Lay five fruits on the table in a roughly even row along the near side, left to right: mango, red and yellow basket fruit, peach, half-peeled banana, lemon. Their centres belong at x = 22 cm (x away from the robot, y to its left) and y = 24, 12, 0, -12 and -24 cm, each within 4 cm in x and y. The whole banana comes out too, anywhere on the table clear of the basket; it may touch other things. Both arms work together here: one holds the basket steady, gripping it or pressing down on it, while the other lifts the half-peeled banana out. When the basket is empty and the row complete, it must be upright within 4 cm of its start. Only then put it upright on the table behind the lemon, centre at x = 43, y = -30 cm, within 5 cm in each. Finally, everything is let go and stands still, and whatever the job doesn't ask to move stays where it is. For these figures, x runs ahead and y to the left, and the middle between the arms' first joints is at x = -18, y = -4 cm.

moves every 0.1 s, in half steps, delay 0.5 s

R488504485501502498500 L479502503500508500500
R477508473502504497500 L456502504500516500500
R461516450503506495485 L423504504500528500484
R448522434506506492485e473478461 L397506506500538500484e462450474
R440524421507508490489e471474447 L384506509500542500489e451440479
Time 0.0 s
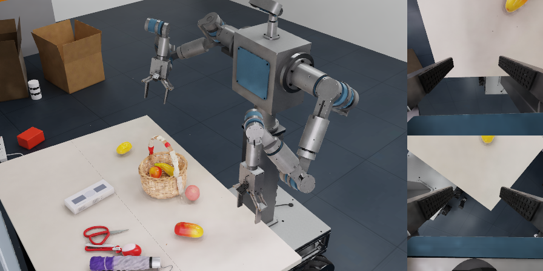C535 R445782726482597486406487533092e455757781 L543793544500600498445501583092e591761555

R433524417507510490500 L379506508500546500500
R433526412507508490500 L379504508502544501500
R435526413507508490500 L382504508502542501500
R437524417506510492500 L398504509499536502500
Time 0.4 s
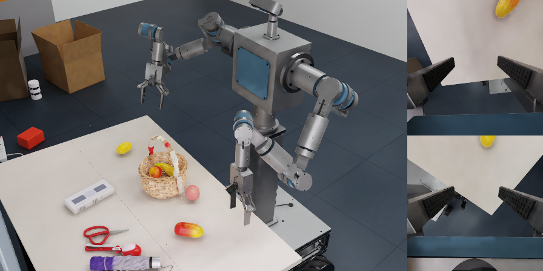C535 R439785718486598488407490535083e453756776 L532795544500600498459502591082e586757553

R440522421506510492500e501476405 L413502507499530502500
R451518433504506493500e508478409 L439500505500522500500
R462516441504506493500 L455498503499514502500
R473510458502504494500 L474498502499506502500
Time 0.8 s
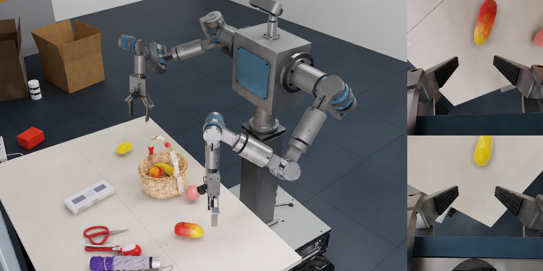C535 R424793698494600495409496541076e449750759 L505797546501600500496500600075e573742552

R478504471501504496500 L490498501
R489500488
R498498496
hold
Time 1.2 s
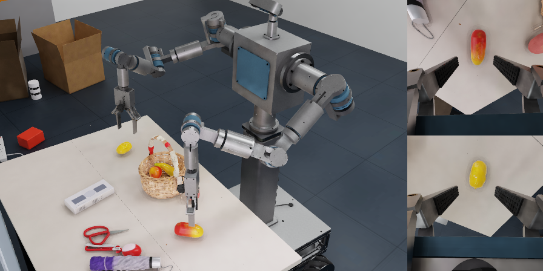C535 R414798683499600500411499546076e449745742 L492798547501600500513500599075e564733555

hold
hold
hold
hold
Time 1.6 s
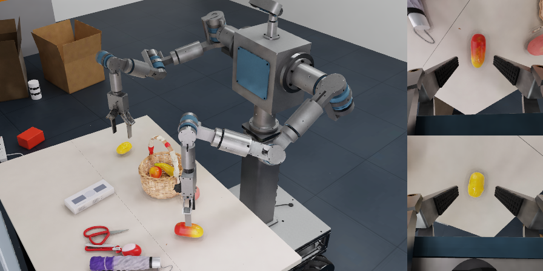C535 R411798679500600500412500548076e451743734 L491798547501600500513500599075e563732556

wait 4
R500516500 L501516503
R501532498 L499530504
R501552498500502500500 L497552508
R503566499 L496568509
R503564499502502501500e527538496 L497566508
R503556499e527534492 L498558506501502498500
R504542498500502500500 L499542504
R501530498 L498530503
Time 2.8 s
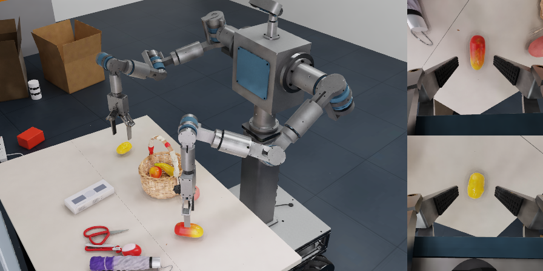C535 R410804679500600499412500548076e452746735 L490803548500600500514500599075e563734557

R500516500500502500460 L499516502500500500460
R500504500500500500460 L500504500500500500460
R500500500500500500460 L501500498500500500460
R500500500500500500460 L500500500500500500460
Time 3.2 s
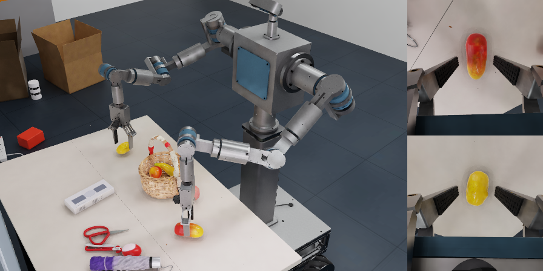C535 R411814679500600500413500549076e456751735 L490814549500600501514499599075e564738558

R501500498500500500460 L500500500500500500460
R501500498500500500460 L500500500500500500460
R500500500500500500460 L500500500500500500460
hold
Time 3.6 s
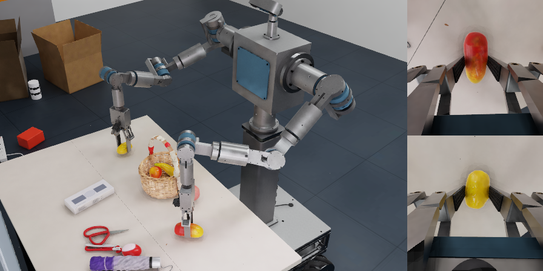C535 R411817679500600500413500550045e457753735 L489817550501600501514499599044e564740559

hold
hold
hold
R507490500 L508486506500498500490
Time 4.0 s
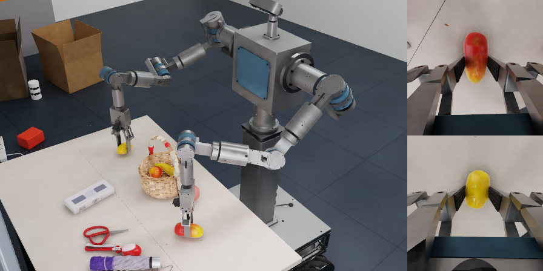C535 R411817679500600500413500550045e457753735 L489817550501600501514499599044e564740559

R513480499500504500490 L517474511499494502490
R523472498500506500490 L531460518499488502490
R531466497500508500490 L545452526500482500490
R557460494500514500490 L570458539500472500490
R578454492500518500490e533524479 L590466553500466500490
R599468489498522499490e548536475 L600488559500464500490
R612484488498528499490 L600508562500462500490
R614502492500526500490 L587526553501468498490
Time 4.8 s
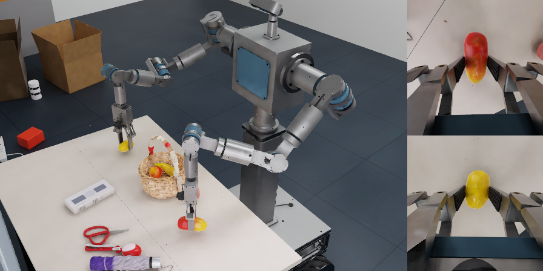C535 R415812678500600500416500554045e458754734 L495809554500600500506500600044e569745558

R610512490500524500490 L571538545501474498490
R592524492501520498490 L553542533499482497490
R572530493501516498490 L539542524499488497490
R551530496500510500490 L528534516500490500490
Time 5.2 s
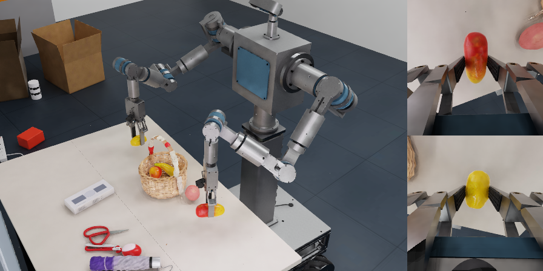C535 R435805676500600499427500568045e466760731 L514805566499600499478500597044e578757561

R536528497500506500490 L521530512500492500490
R526526498500506500490 L510518507500496500534
R523524498498506499490 L502506501500500500534
R520524499 L500500500500500500530
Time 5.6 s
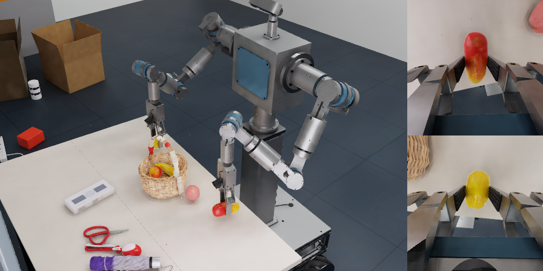C535 R454808675500600500439500579045e477768728 L526813573501600499463501593044e586768566

R517522499500504500490 L500500500500500500512
R508512498500504500533
R503504499500500500533
R500500500500500500530
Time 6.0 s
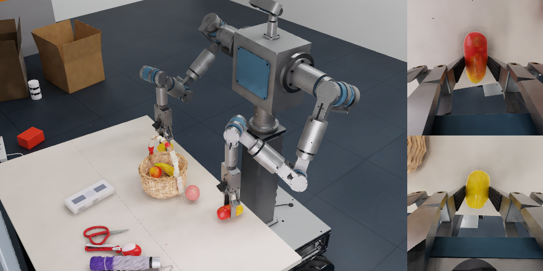C535 R460814675500600499442501582045e483772729 L529817574501600499460501592064e590771568

R500500500500500500511
hold
hold
hold
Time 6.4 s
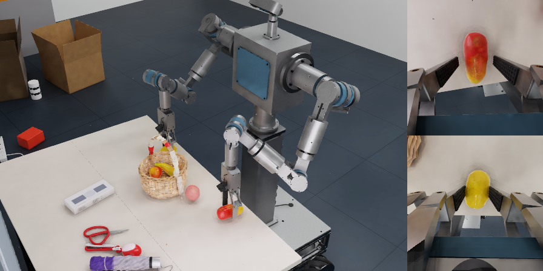C535 R463817674501600499444501583065e486774730 L529817574501600499460501592074e590771568

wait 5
R498478499496498502500 L496480499499504502500
R498458496492496504500 L489460498498506503500
R499428490486490507500 L473440504499514509512
R498404484477486509500 L461430512498522513512
R500408478473484511500 L439440534501530520508
R504420476474484509500 L420456555506536523500
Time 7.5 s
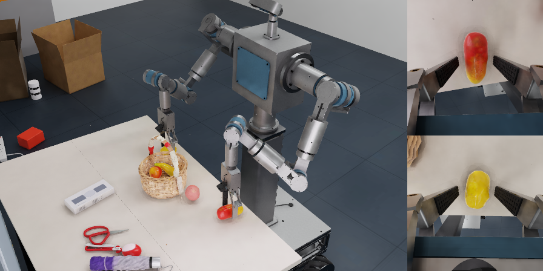C535 R463816674500600499444501583076e485774730 L529816574501600499460501592074e589771568

R505442482481488507500 L413470565508536524500
R502460487485490504500e483492508 L416482569508536524500
R500482493492494502500e483496511 L428488560508530520500
R500496500 L440492551508524517500
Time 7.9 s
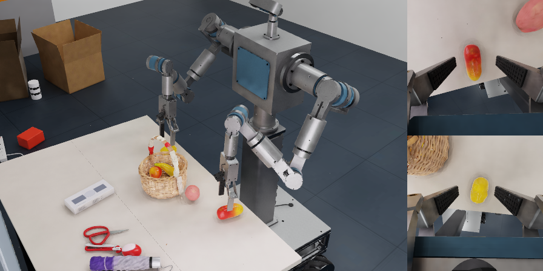C535 R462800672495599486437508578076e482771729 L522805576493600498472500596084e584767566

L457494536507516512500
L472496524504510508500
L487498513502506504500
L497500505
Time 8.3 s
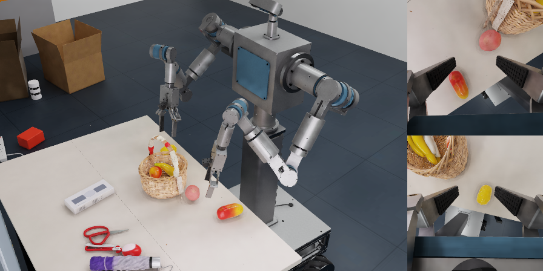C535 R463789668493596472430515570076e480770728 L503799590475596509502491600085e580765567

hold
hold
hold
L496514502498500496500
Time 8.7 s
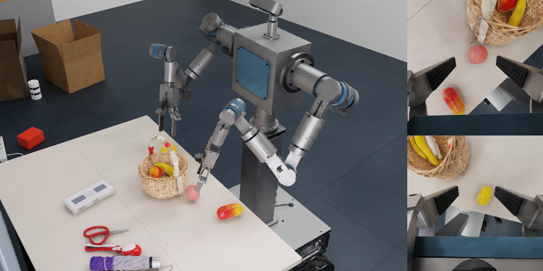C535 R463789668493596472430515570076e479770729 L497798596470594514511489599085e579765568

L494528506498500492500
L489546512497502486500
L484560516496502481500
L483556515498500482500
L485548512497500486500
L490536508498502489500
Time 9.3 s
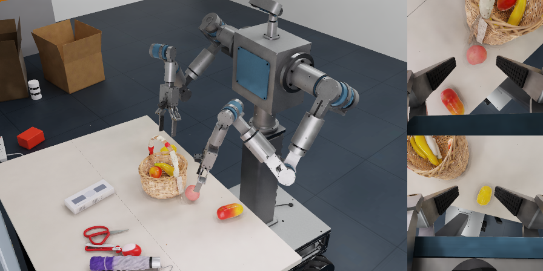C535 R463789668493596472430515570076e479770729 L496800597472595515512488599085e577764569

L494526506498502492500
L496512502499500497460
L497504501500500500460
L500500500500500500460
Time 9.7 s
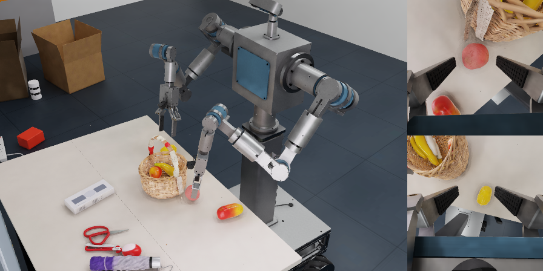C535 R463789668493596472430515570076e479770729 L493813600486598513511489599085e572762572

L500500500500500500460
L500500500500500500460
L500500500500500500460
L500500500500500500460
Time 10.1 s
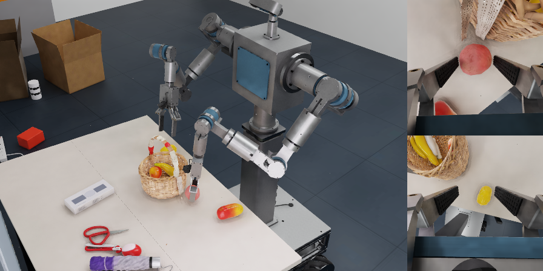C535 R463789668493596472430515570076e479770729 L492816600489599512511489599057e570761574

hold
hold
hold
hold
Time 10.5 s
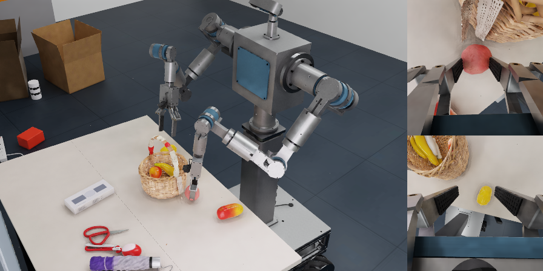C535 R463789668493596472430515570076e479770729 L492816600489599512511489599048e570761574

L506488506500502500490
L514478512500504500490
L522466524499510502490
L528458533501516503490
L531466554502522501490e493492500
L532480574500528500490e487494508
L518504574500528500490
L505524568500524500490
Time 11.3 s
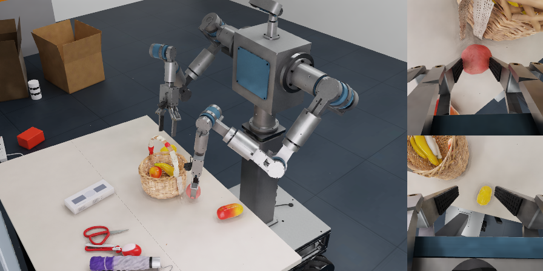C535 R463789668493596472430515570076e479770729 L494813602489599512514490599048e569761574

L493532550499518497490
L487532537499514497490
L486526524500508500490
L488522518500506500490
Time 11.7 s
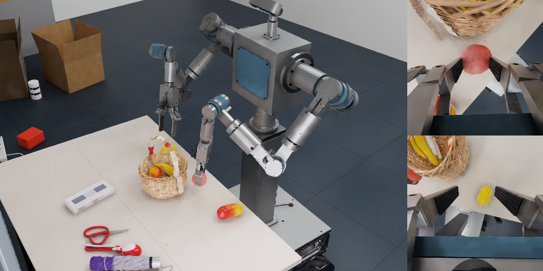C535 R463789668493596472430515570076e479770729 L500807616490598514533490594048e567760576

L494512508500504500539
L498504503500502500539
L500502500500500500536
L500500500500500500517
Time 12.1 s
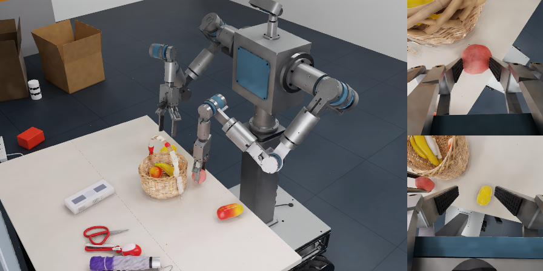C535 R463789668493596472430515570076e479770729 L498813624493599515542489590048e565760580

hold
hold
hold
hold
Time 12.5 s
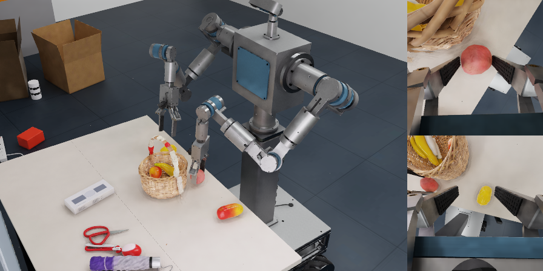C535 R463789668493596472430515570076e479770729 L497815626493599515544489589082e565760581

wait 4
L503480495505500503500
L508460488507500507500
L509432475511504512472
L508410467516508520472
L496402449519510529480
L485400440523512534500
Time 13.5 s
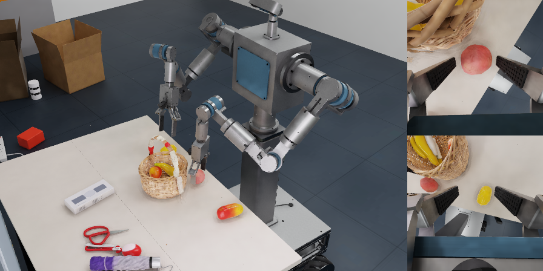C535 R463789668493596472430515570076e479770729 L497814626492598517544489589085e566760579

L473402432523514537500
L466406429523516542500
L457410431523518542500
L452414435523520542500
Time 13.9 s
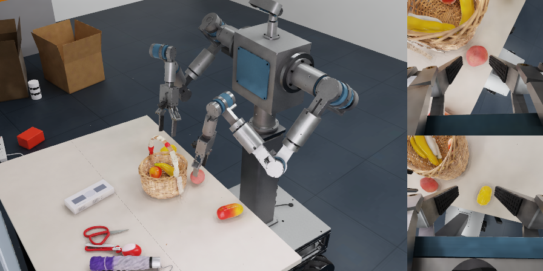C535 R463789668493596472430515570076e479770729 L498800620482595526550486586057e570760573

L454424450520518535500
L459438461517514528500
L468456472513512521500
L476468482510508514500
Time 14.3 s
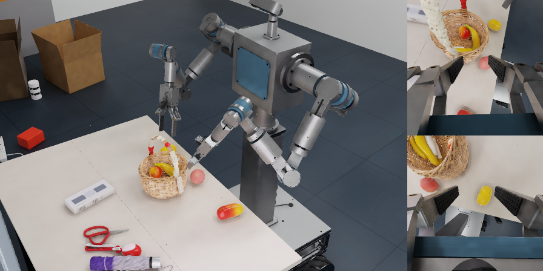C535 R463789668493596472430515570076e479770729 L491776605458578547566491574055e581760561

L488484492504504508500
L497494498
hold
hold
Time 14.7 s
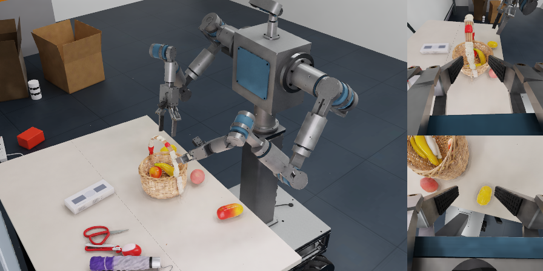C535 R463789668493596472430515570076e479770729 L483765597450563560576497565055e585759557

R502494482498498503500 L491512511
R504488465497494505500 L482524524
R509480436494486506479 L472530534
R513476412493482507479 L467538538500498500500
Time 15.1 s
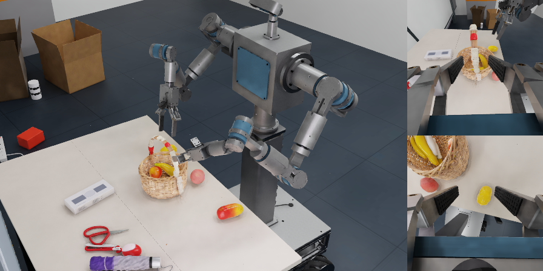C535 R463789668493596472430515570076e479769728 L481762595449558563577499563055e584758557

R516474397490478508486 L474532531
R516474393490476508500 L483522522
R517490396487478506500 L491510511500500500460
R518504401486480503500 L498502503500500500460
R517526427487484498500e509512508 L500500500500500500460
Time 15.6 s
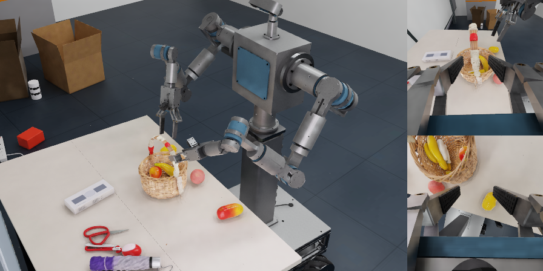C535 R465786656492594468424515563055e480767724 L475767601448558563577500564055e582760559

R514540447486488496500e509526526 L500500500500500500475
R507540471492492494500 L500500500500500500483
R507530483493496496500 L500500500500500500483
R504516493 L500500500499500502483
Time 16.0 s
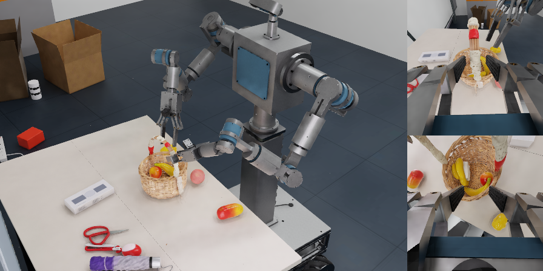C535 R467783634493590458414516549054e481764718 L473770604448558563577500564025e582762562

R501506498
hold
hold
hold
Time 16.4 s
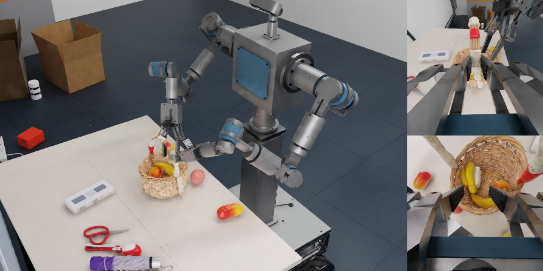C535 R470790626499587451412522542054e484767721 L473770604448558563577499564018e582762562

R501518491501494498500
R503536481502488497500
R506552473506484494500
R508560467507480493500
R508554469504482493500
R508546477502484494500
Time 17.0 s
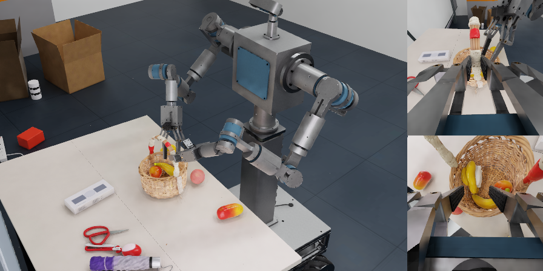C535 R470793625500587451411523540054e484768722 L473770604448558563577500564018e582762562

R509536482502488494500
R509530487501490496500
R506516492501494498460
R502504497501500498460
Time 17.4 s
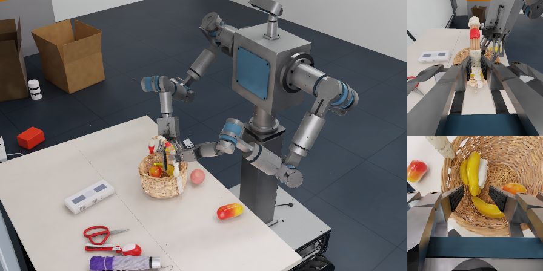C535 R471804619510589455408525529054e484767720 L473770604448558563577500564018e582762562

R501500498500500500460
R501500498499498502474
R501500498500500500479
R500500500500500500479
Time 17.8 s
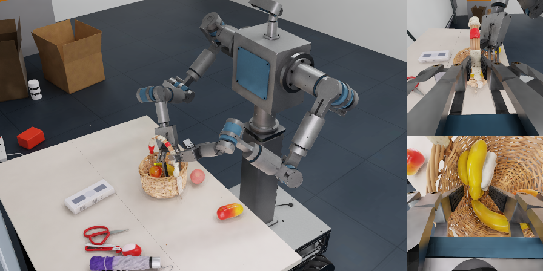C535 R473810617516589457406528522048e484766719 L473770604448558563577500564018e582762562

R500498500500500500479
hold
hold
hold
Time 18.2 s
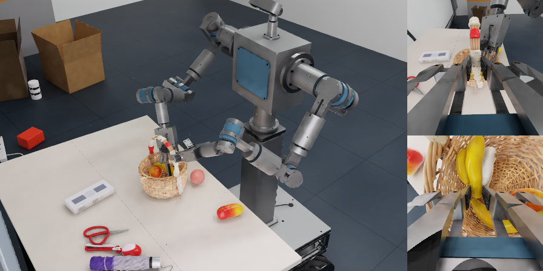C535 R473811617516589457407528522022e483766719 L473770604448558563577500564018e582762562

hold
R497490505496502502490
R492478512494504506490
R492470516493504507490
R492468519493504507490
R491460521492504509490
R491454525489502509490
R493432539484498509490
R496414550482494509490
R507414565481486507490
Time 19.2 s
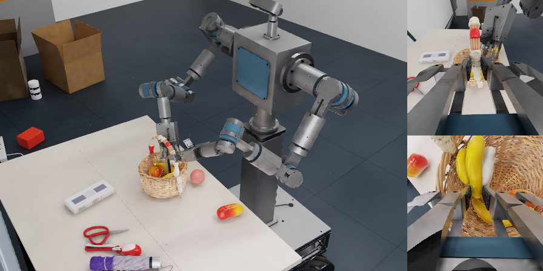C535 R472804619511587451406524522022e484769723 L473770604448558563577500564018e582762562

R518420574482478502490
R529456589488474499490
R539490600495474497490
R539534600505476496490
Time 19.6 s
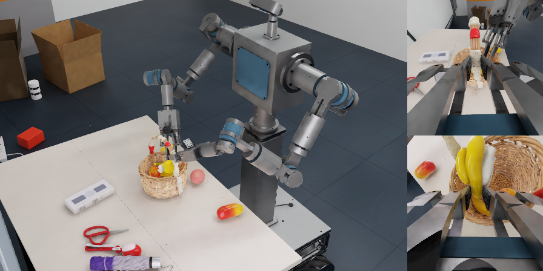C535 R471792625506582444404520519022e483771728 L473770604448558563577500564018e582762562

R537562597511476495490e504524577
R525586577518482495490e504518565
R511598560523488498490
R502590533523492498490
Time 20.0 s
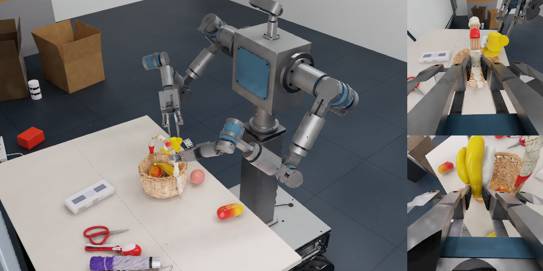C535 R477779644517576437402520498022e480775740 L473770604448558563577500564018e582762562

R494578513522496496490
R492556502517500497490
R492540497513500499490
R492532494511500498490
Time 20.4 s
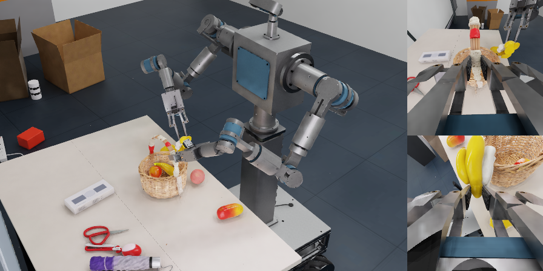C535 R482793659527580447404523486022e480778750 L473770604448558563577500564018e582762562

R492528494510500499490
R495514497506500499534
R498504499503502499534
R500500500500502500529
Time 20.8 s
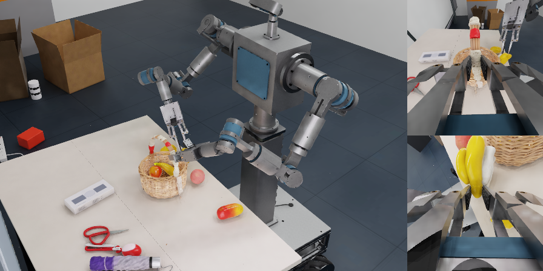C535 R482808662530586460405527487022e480779752 L473770604448558563577500564018e582762562

R500500500500500500511
hold
hold
hold
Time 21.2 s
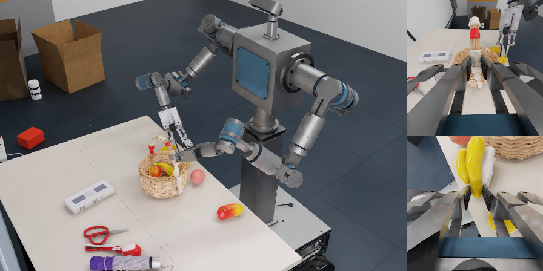C535 R481812661531588465405529488044e479778749 L473770604448558563577500564018e582762562

hold
hold
hold
hold
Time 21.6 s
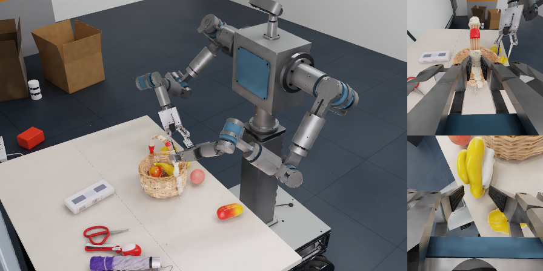C535 R481812661531588465405529488054e479777749 L473770604448558563577500564018e582762562

hold
R492482504496496499500 L500500500500500500540
R487466508491494499500 L500500500500500500540
R472444503482490498500 L508486491493498503540
R461432498476486496500 L519474482485498504525
R440424482468484498500 L538464487473502508511
R426422467461482501500 L551456496463506512505
R419426456460484502500 L550470526459518511500
R420430451460484502500 L543486551457526510500
